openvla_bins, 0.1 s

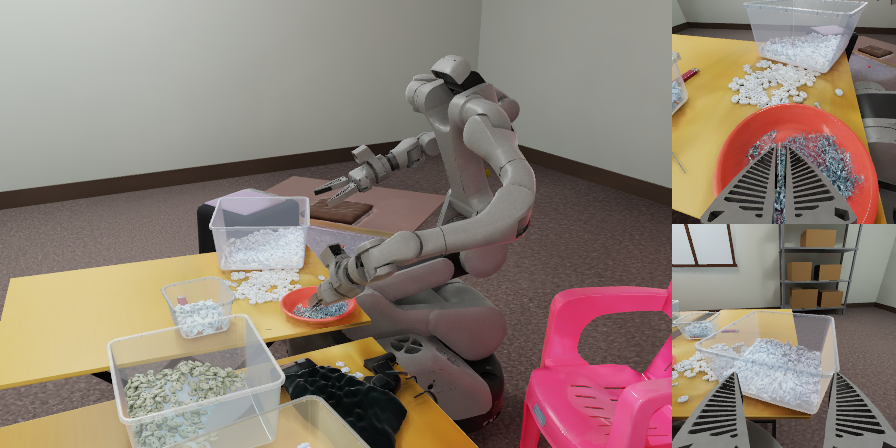R -40 -85 2158, -87 46 -17, -34 -32 88, 119. L -56 208 1737, -43 39 81, 83 -20 53, 11. Camera 822, 0 -94 -34

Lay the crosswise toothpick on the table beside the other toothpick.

128 128 128 128 128 128 253 128 129 127 128 128 128 26
